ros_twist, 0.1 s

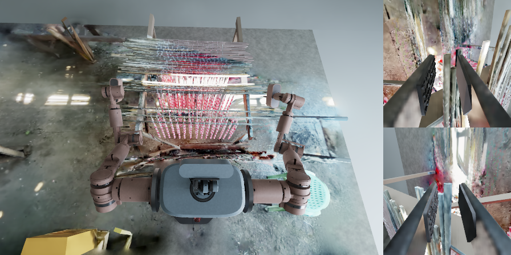R 690 -500 711, 57 -3 -82, -82 1 -57, 22. L 694 523 736, 58 5 -81, 81 -8 57, 22. Camera -47 51 1908, 36 -1 -93, 1 -100 2

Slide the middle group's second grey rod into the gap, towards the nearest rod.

right_twist: {linear: {x: 0.012, y: -0.005, z: -0.017}, angular: {x: 0.00, y: 0.00, z: 0.00}}
right_gripper: {position: 0.021}
left_twist: {linear: {x: 0.008, y: 0.000, z: -0.012}, angular: {x: 0.00, y: 0.00, z: 0.00}}
left_gripper: {position: 0.022}
